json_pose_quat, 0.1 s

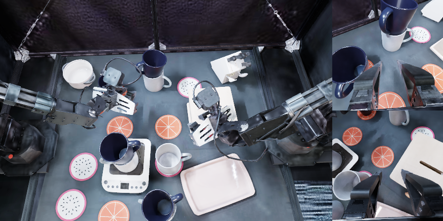R 23 -117 147, 51 45 -73, 60 -80 -8, 38. L 159 98 116, 72 -39 -57, -46 -89 3, 29. Camera -285 -27 839, 45 0 -89, -3 -100 -2
{"right": {"position": [0.023, -0.117, 0.147], "rotation": [0.150, -0.888, -0.279, -0.334], "gripper": 0.038}, "left": {"position": [0.159, 0.098, 0.116], "rotation": [0.123, 0.862, -0.204, 0.447], "gripper": 0.029}}

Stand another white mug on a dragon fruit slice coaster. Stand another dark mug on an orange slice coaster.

{"right": {"position": [0.057, -0.102, 0.163], "rotation": [0.157, -0.903, -0.263, -0.302], "gripper": 0.039}, "left": {"position": [0.161, 0.072, 0.119], "rotation": [0.129, 0.862, -0.203, 0.446], "gripper": 0.028}}
